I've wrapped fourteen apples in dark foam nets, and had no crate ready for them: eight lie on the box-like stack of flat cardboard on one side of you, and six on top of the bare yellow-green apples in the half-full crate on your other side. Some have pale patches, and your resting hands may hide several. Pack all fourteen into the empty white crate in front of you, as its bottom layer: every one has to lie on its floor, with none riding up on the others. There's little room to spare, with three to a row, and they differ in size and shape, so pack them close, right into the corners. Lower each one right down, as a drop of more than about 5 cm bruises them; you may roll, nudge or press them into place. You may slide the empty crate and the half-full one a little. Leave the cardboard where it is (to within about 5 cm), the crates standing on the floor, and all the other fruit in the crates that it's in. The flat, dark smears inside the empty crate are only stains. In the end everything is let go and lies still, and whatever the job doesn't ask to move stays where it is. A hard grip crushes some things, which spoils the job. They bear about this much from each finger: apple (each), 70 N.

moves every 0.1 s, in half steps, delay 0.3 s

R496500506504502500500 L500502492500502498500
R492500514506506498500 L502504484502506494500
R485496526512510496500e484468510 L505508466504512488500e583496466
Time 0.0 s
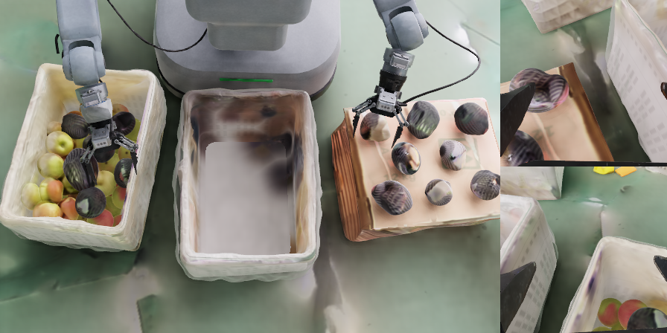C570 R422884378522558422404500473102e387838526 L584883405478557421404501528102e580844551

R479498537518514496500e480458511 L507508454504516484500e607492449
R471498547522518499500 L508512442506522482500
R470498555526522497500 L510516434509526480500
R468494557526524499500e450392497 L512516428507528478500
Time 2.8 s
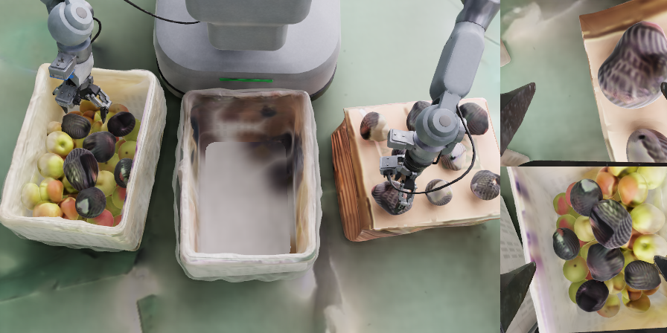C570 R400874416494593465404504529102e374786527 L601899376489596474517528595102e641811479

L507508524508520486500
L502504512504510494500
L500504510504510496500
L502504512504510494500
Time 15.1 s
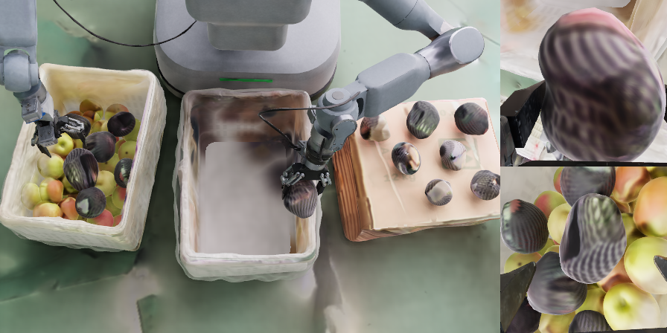C570 R381914409523591467405514472102e366792508 L535886369478588459595528510083e626832448

R500504504 L450502491492512498490e479502469
L438500484488516496490
Re502510504 L424500486486520496490
Re502510506 L450502491490514496490
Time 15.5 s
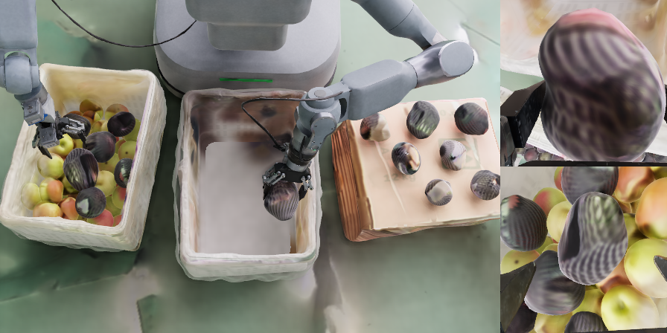C570 R381915409523592467406513470102e366793507 L523885366475585454596526496083e621835442

L450502491490512496490
L438500484486514496490
L422500488486518496490e459504457
L450502491490514496490e475492467
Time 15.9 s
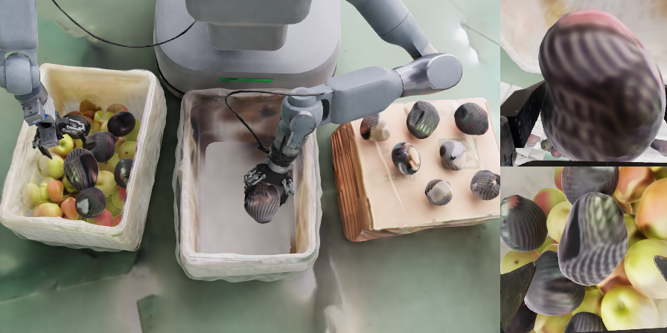C570 R381916408523592467406513469102e366793507 L511885364472582450596522483083e614838436

L454512487490514492490
L446522483486518490490
L440524488488520492490
L460542489492518488490
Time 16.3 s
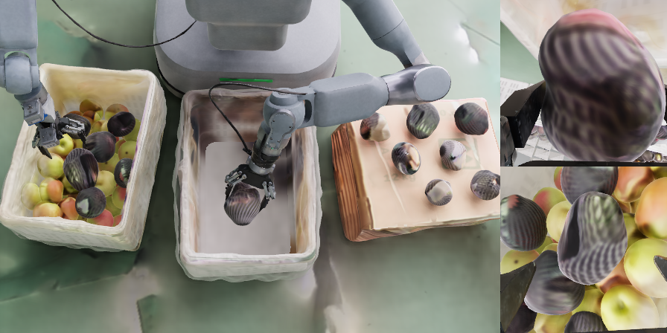C570 R381915409523592467406513470102e366793507 L499885360470578445594516470083e606839428

L470558485492520484490e477484469
L476560489496518486490e483476470
L490562486496518486490
L494568486496518486490
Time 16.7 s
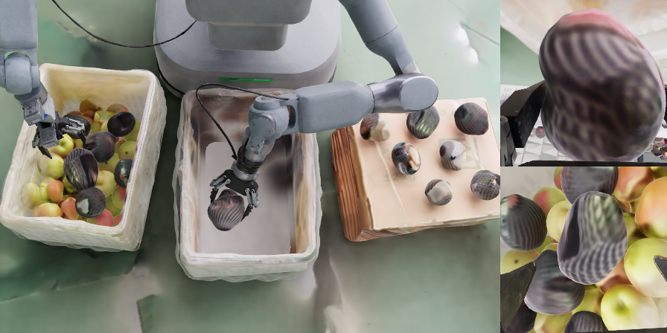C570 R381915409523592467406513470102e366794507 L489891359467576445590507457083e601840424

L498580490498518484490
L498556492500512488490e487476476
L500554490498512488490e485470472
L496560486496516488490
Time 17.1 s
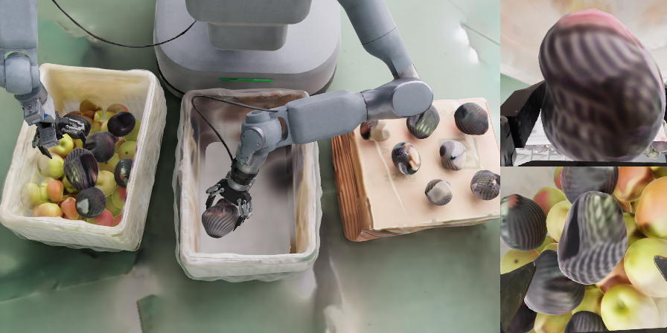C570 R381915409523592467406513470102e366794507 L486903357467578447583498445083e598837420

L498578490498518484490
L502556492498512488490e479482477
L500552488498514490490e477476473
L496562486498518488490
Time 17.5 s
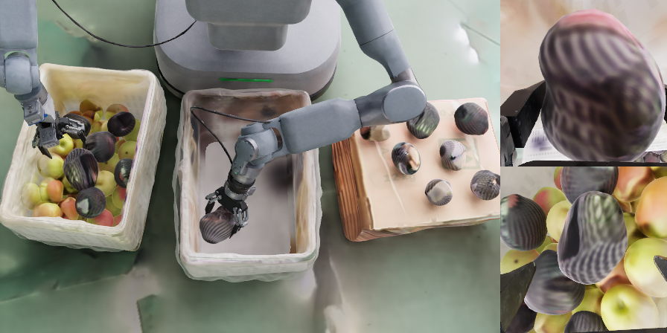C570 R381916409523592467406513470102e366794507 L484915356468581450576491436083e594834416

L500576486498518484490
L502554490498512490490
L502552488498514490490e469486479
L498564486498518488490e457486477
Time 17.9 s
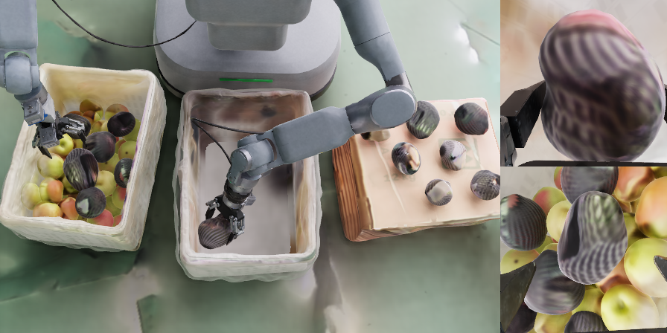C570 R381915409523592467406513470102e366794507 L483927354469583453567485427083e589831411

L498572486496520486490
L504552486496512490490
L506544488498510492490
L500542492498510494490
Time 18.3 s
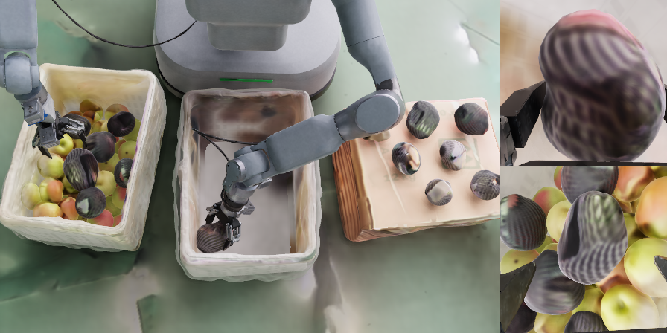C570 R381915409523592467406513470102e366794507 L481939353469585457556480420083e581830408

L500540492498510494490
L502534494500508494490
L502526494500506494490
L502520496498504496490
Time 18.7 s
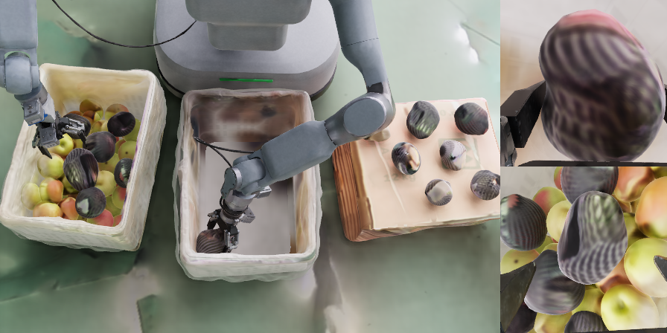C570 R381916409523592467406513470102e366794507 L481947352470586458549476416083e576832407

L500518498498504498490
L500518498500504498490
L500516498500504498490
L500514496498504498490
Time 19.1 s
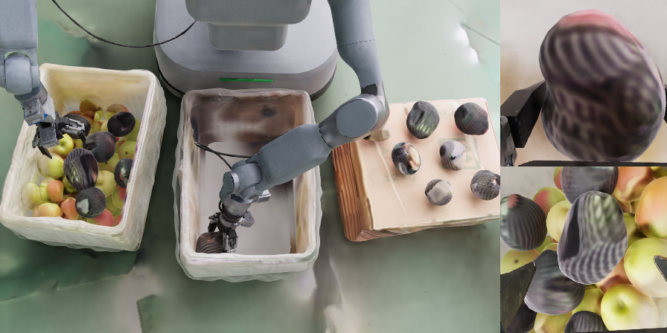C570 R381916409523592467406513470102e366794507 L481952351471587459544474414083e572832406

L500514498498504498490
L500512500
L502508500
L502506500
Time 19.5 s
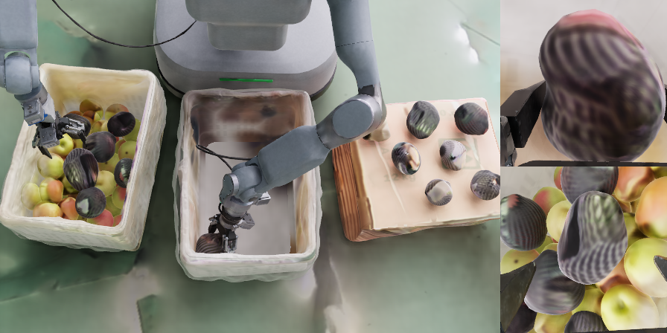C570 R381916409523592467406513470102e366794507 L481954350471587460542474413083e571833406

hold
hold
hold
hold
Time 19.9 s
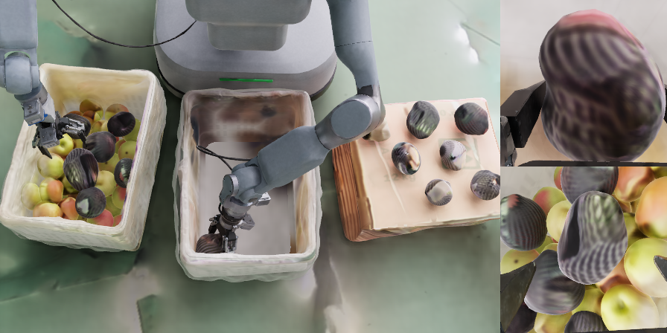C570 R381916409523592467406513470102e366794507 L481955350471587460542473413083e570833406

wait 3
R502504500500498502500
R504506498498498506500 L500502500
R506508496496498508500 L500504500
R510510494496496506500 L500504500
R508510496498496506500 L500504500
R506508498498498506500
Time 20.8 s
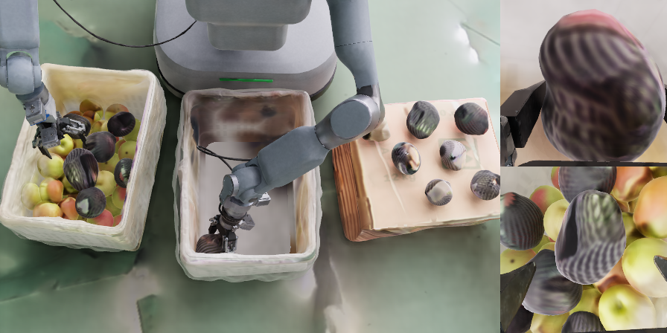C570 R381916408520592467405510469102e366794507 L481956350471587459541473413083e570834406

R510508496498498506500 L500502500
R510510496498496508500 L500504500
R510510496498496508500 L500506500
R510506498498496504500 L500504500
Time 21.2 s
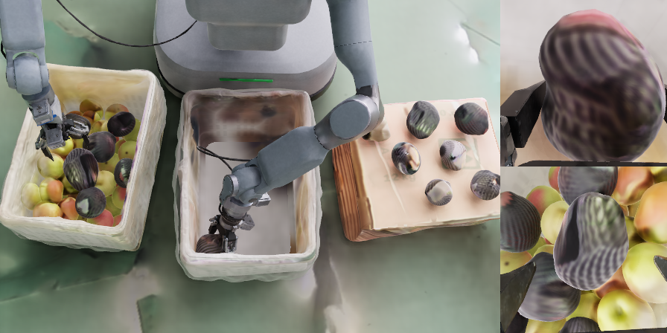C570 R382918408516592465406504467102e366794506 L481956350471587459541473413083e569834407

R508508498498496504500 L500504500
R506510496496498508500 Le504512508
R510510496496498508500 L500504500e504514508
R512508498498496504500 L502504500
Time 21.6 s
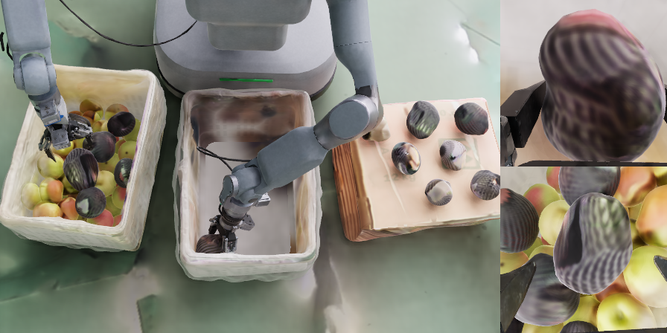C570 R383919407513592464406500466102e365793506 L481957350471587459541473413083e569835407

R508508496500496504500 L502504498
R504510494498498506500 L502504498
R508510496498498506500 L500504498
R508512498 L498504500
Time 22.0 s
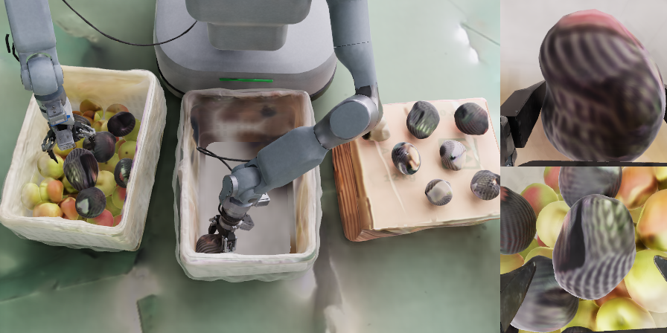C570 R384921407510592462407495464102e365793504 L481958351471587460541473413083e569836408

R506512494 L498506500
R502512494 L500506500
R498512496 L500506500
R498512496 L500508500
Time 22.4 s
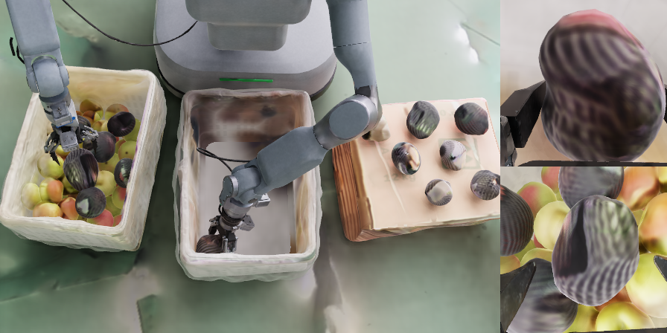C570 R385923406507592461407492463102e365793502 L481959351471587460541473413083e569837408

R498510496 L500508500
R500510496 L502508500e502514508
R500512496 L502508500e502514510
R500512496 L502508500
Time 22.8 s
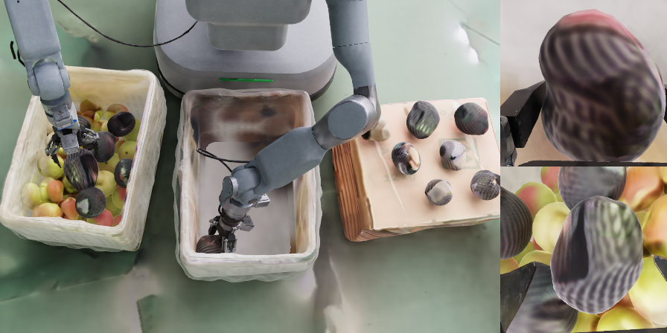C570 R385925405507592461407492463102e364793499 L481960351471587460541473413083e568838409

R498510496 L502508498
R498510496 L500508496
R498512496 L498510500
R500514496 L500512500
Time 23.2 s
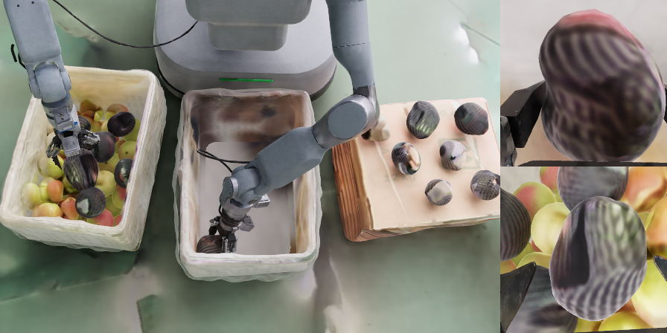C570 R386927404507592461407492463102e364793496 L481962351471587460541473413083e568840409

R500512496 L502512500
R498512496 L502512500
R498512494 L502512498
R498512494 L500512500e498518510
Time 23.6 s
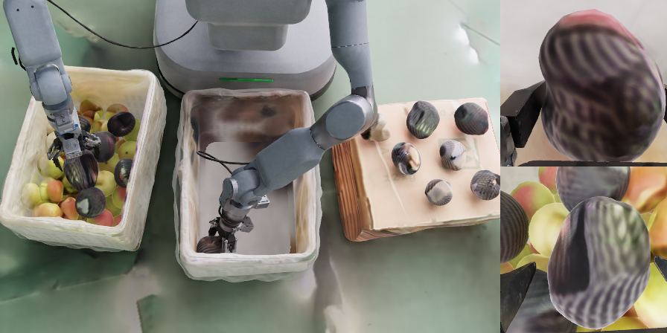C570 R386929403507592461407492463102e363793493 L481964351471587460541473413083e567841410

R500512496 L500510498e500518512
R498512496 L500510500
R498512496 L502508496
R498512494 L496506496
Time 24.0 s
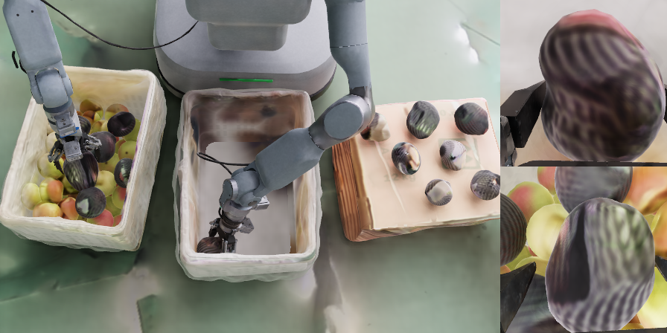C570 R386930402507592461407492463102e363793490 L481966351471587459541473413083e566843411

R498514496 L494502494
R500514496 L494502492
R498510498 L496502492
R498508498 L496502494
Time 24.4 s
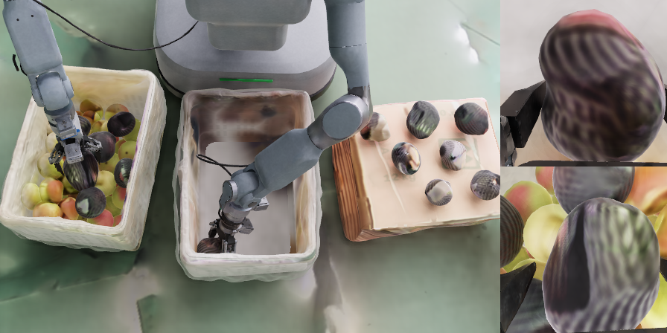C570 R386933401507592461407492463102e363794487 L480967350471587460541473413083e565844412

R498504498 L498504498
L498506498e500514510
L500508500e500516512
L502510500
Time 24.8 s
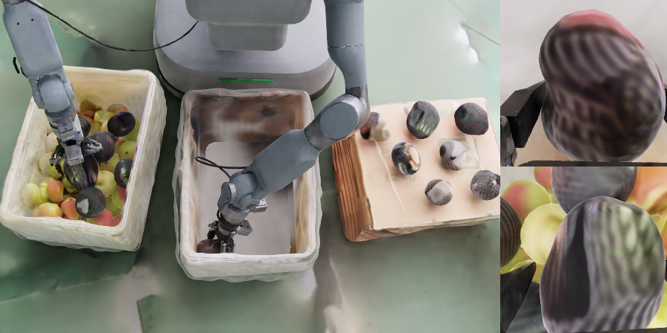C570 R386934401507592461407492463102e363794484 L480968349471587459541473413083e564845412

L504512498
L500510498
L498510500
L500500500
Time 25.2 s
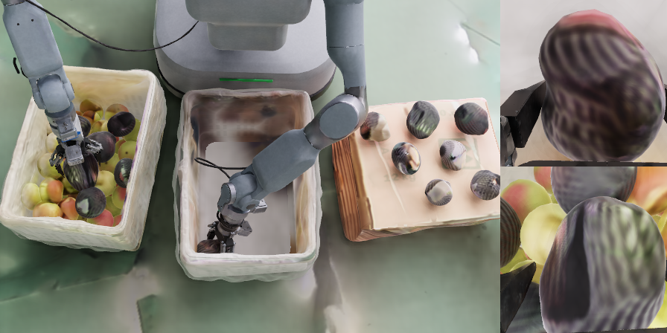C570 R386934401507592461407492463102e363794484 L480970349471587460541473413083e564847414

L500500500
hold
hold
hold
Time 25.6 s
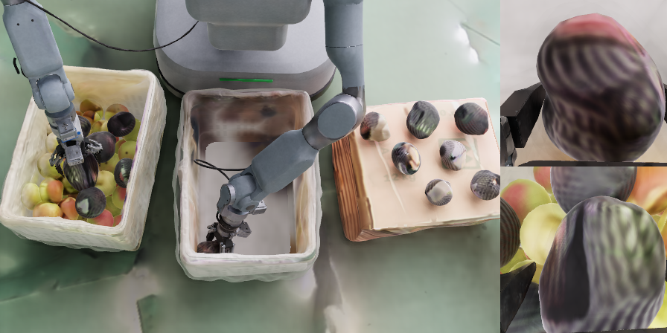C570 R386934401507592461407492463102e363794484 L479970349471586459541473413083e562847414

hold
R500496502 L500500500500500500514
R500490504 L500500500500500500510
R500492504500500500494 L500500500500500500508
R502496500500500500494
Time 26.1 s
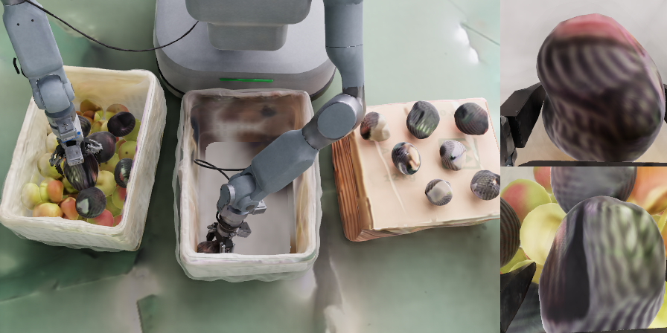C570 R386934401507592461407492463102e363794484 L479970349471587459541473413083e562847414

R502498498500500500488
R502498498500500500488
R502498498500500500488
R504498498500500498488
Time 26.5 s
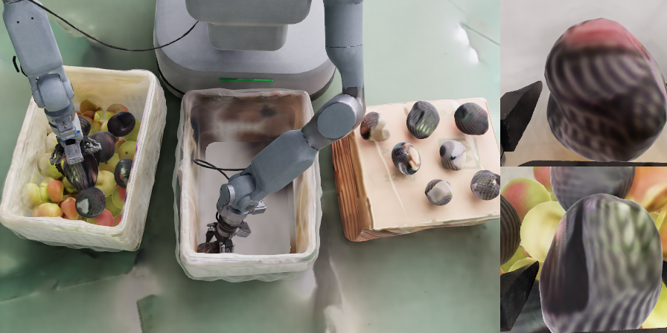C570 R385934402507592461407491464095e363794485 L479970349471587459541473413092e562847414

R504498498500500498494
R504498498500500498494
R504494500498500500494 L506478504
R504490500498498500504 L508456510
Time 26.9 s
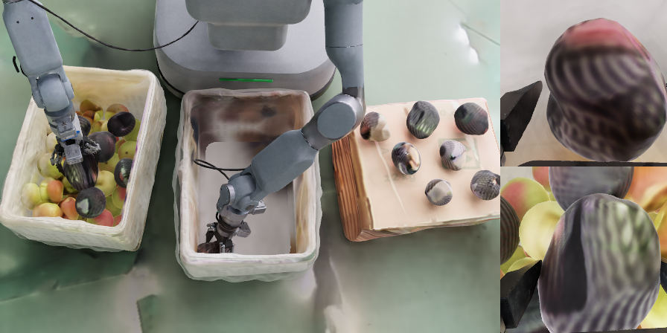C570 R385934402507592461407491464092e363794486 L479970349471587459541473413092e563847414

R504486500 L506434512498500502500
R502486500 L496424518496502504500
R502484500 L495422520496502504500
R502488498 L494448516
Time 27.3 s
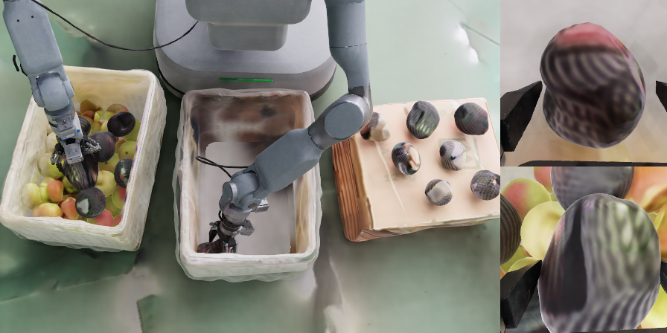C570 R385933402507592461407491463092e363794487 L482965349472587459542472413092e567845413

R502480498 L492446510494502506500
R502472498 L496434506488500508500
R502466498 L498422504484500508500
R504474496 L490446508490502506500
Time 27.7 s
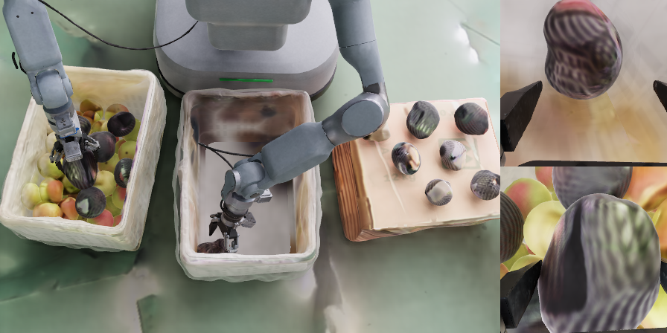C570 R385931403507592462407492463092e363793490 L482952351470585456542471414092e577840412

R500442496498502494500 L490428508486502508500
R494406500496500490500 L496398500478500511500e544466499
R480382487491500478500e527516607 L494378504474500513500e548460499
R478380481491500468500e524514579 L492378510474502513500
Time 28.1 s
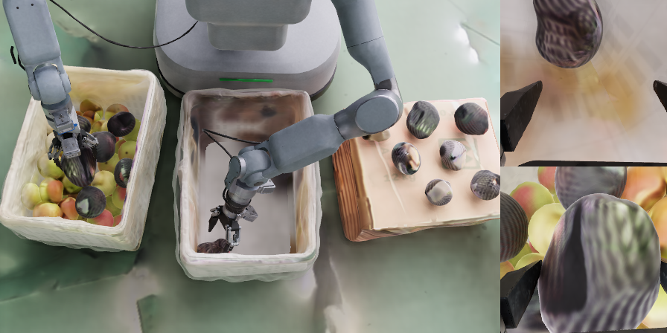C570 R385926404508592462407493463092e364794497 L482940351467579448544465417092e584837412

R463380477491502468500 L492404512480502509500
R457380477491500468500 L494428508486500508500
R464418483493502478500 L492460506492502506500
R472458487496504492500 L496486504
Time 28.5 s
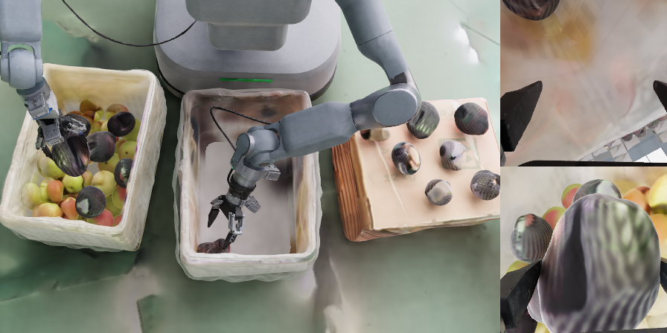C570 R384904404525588460408509462092e368795513 L483918350462566435548454425092e593831413

R492480498498500494500 Le494486490
R496480496e498488498 L498500504e492484488
R494484496498500496500e498486496 L498498502
R498484496 L498498504
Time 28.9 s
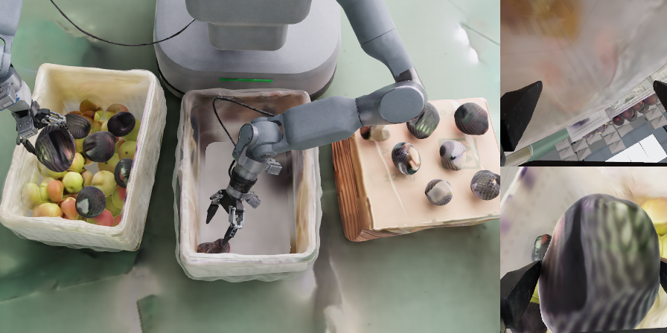C570 R379891401536583457410520462092e369796516 L482911351460561432549452427092e595830414

R498484496498500496500
R498484496
R496490496
R498492498 Le494492492
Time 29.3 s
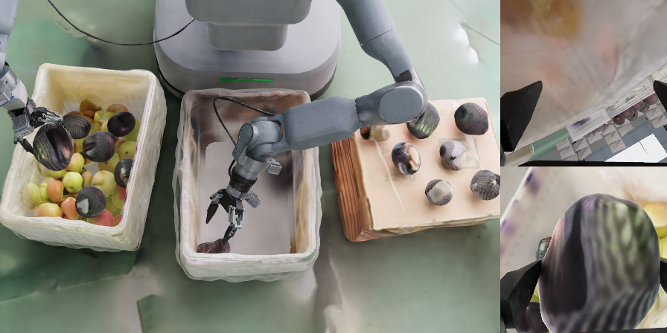C570 R378888401539582457410522461092e369794516 L482911351459561432549452427092e595828413

R500496498 Le494492494
R500496498
R500496498
R500496498
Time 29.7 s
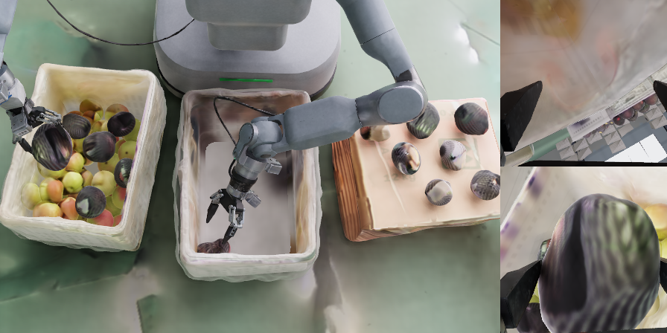C570 R378887401539581457411523461092e369794516 L482911351459561432549452427092e595827412

R500496498
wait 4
R508498498502504496490 L510494506502500500500
R516496496502508494490 L520488513506500500500
R528496491502512492490 L539480523510500500500
R540496489506516488490 L551470529512498502500
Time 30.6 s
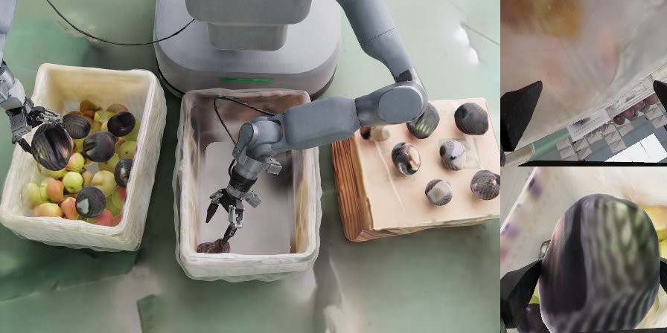C570 R378887401540581456410523462092e369794516 L482910351459561432549452427092e595826412

R534498493504512490490 L539474525508498502500
R534498493504512492490 L537478529508500504500
R538498491506518490490e500486498 L547480537512498506500e553462527
R550494487506518486490e498482494 L563478538512496506500e561458538
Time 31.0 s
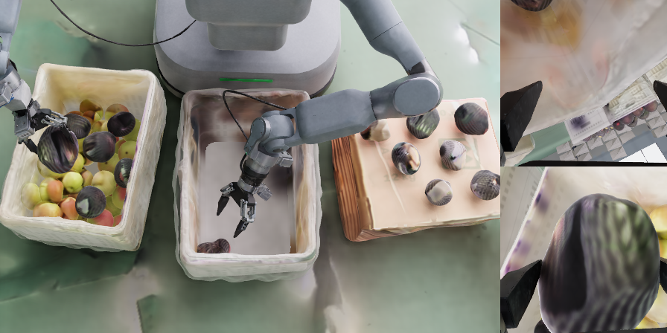C570 R383885398541579454409530471092e369795517 L490907356460565436550457425092e603821416

R534500495504510492490 L535484529508498504500
R532500495504510492490 L537490531508496506500
R538498491506514488490 L547490537510494510500
R548494489506516486490 L565492542512492510500
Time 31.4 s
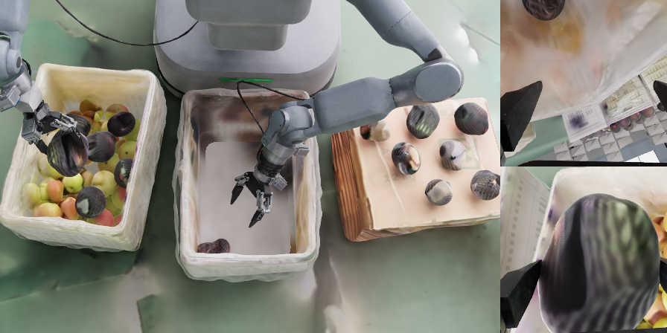C570 R391884396541577452409538484092e369794517 L501903363459569440553465423092e615815423

R534498493504510492490e498488494 L539494533508496506500
R534498493504510492490e496484492 L539494533508494506500
R536498491506516490490 L547492539510492510500
R548494487506516486490 L563494544510492510500
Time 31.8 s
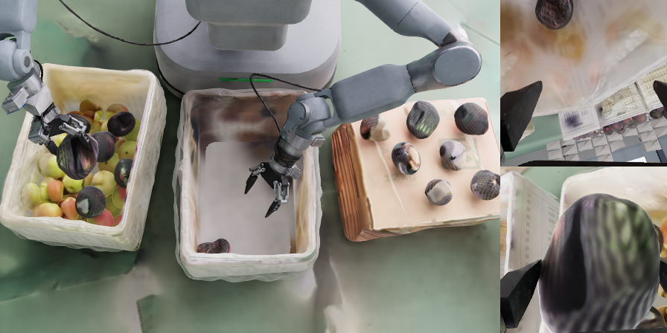C570 R397883394542576450411546495092e369794517 L509901369457570442558473423092e623812431

R538496491504510490490 L539496533508496508500
R536498491504510490490 L541496531508494506505
R540498489504514488490 L549492537510492508505
R548496489506516486490 L563494544512490510500
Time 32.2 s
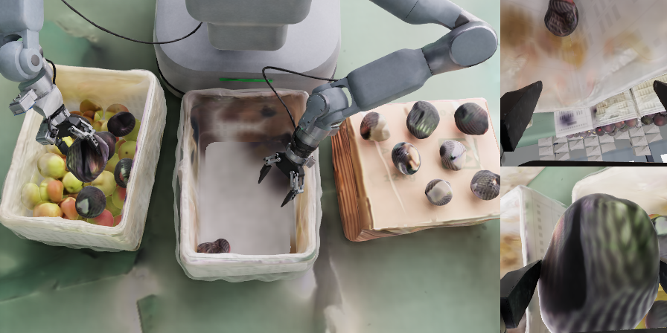C570 R403882392542575448415552507092e369793516 L519900376455570444563481425092e631808443

R536498493504510490490 L541494531508494508500
R536496493504508490490 L541494529506494506500
R538496489506514488490 L549492537508494508500
R548494487506516486490 L563494544512492510500
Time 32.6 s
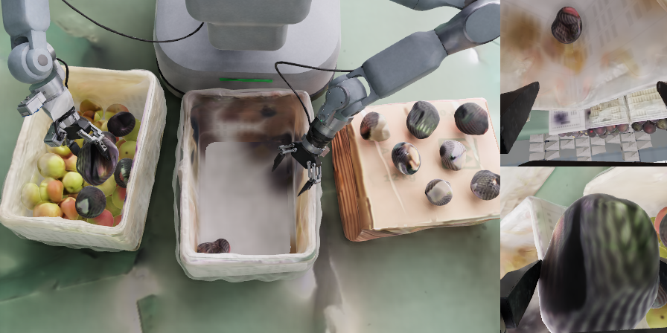C570 R410881390543573446421559518092e368793514 L529899383454571447568490428096e638804456

R538498493504510490490 L541494527508494506500
R536498495504508490490 L541494527506492506500
R538498491506514488490 L549492537508492508500
R548496487506516486490 L565496544512490508500
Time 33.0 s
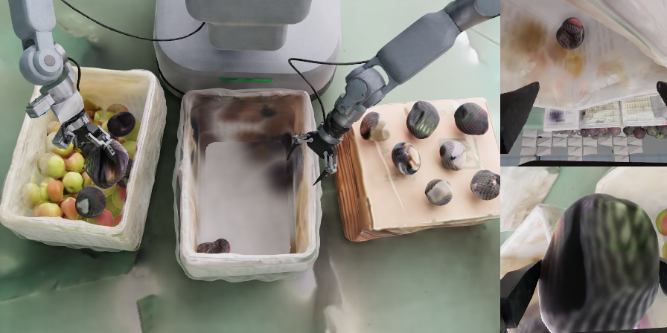C570 R417880387543571445429565528092e367793512 L539898390452571449572499431097e641799471

R538496493504508490490 L543496529508494506500
R536496495504508490490 L543496527508494506500
R538496491506514486490 L553496535510492506500
R550496489506514484490 L569496538512490506500
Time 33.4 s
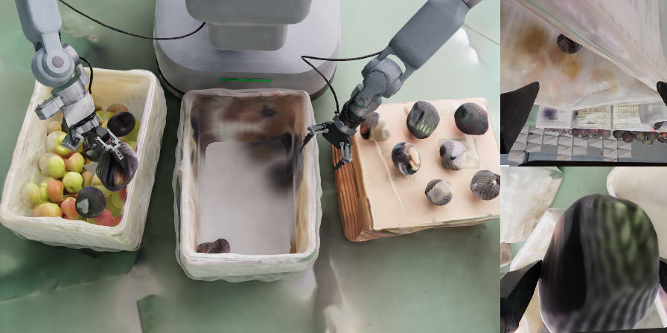C570 R424879385543570443438569537092e367793510 L548896397451572451575507435097e642794486

R538498495504508490490e496512484 L547498527508492504500e491466542
R536498495506510490490e496512484 L551500523508492502505e491464534
R540494489506514486490 L557500536512492500505
R550494489506514484490 L573500538514488498500
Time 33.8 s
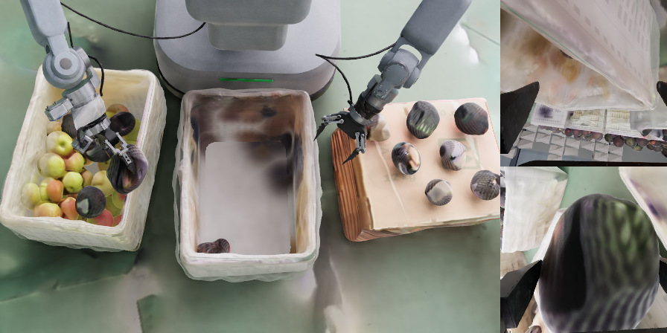C570 R430877383544568441448573545092e366794506 L557895404449572453578515439097e641789500

R536498495504508488490 L547500523508492500500
R536498495504508490490 L549502521508492496500
R538496491506512486490 L561504530514490492500
R552494493506512484490 L573504534516488490500
